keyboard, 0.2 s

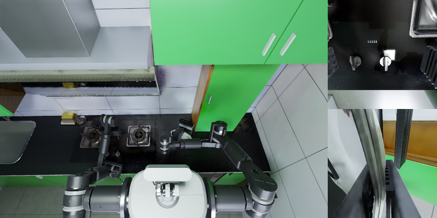R 120 1179 572, 47 55 69, 24 -83 50, 9. L -419 1245 571, -1 100 -3, 100 1 0, 80. Camera 1419, -1 83 56, 100 2 0

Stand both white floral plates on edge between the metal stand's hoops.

R> d1 f10 w3 k1 j1 x9
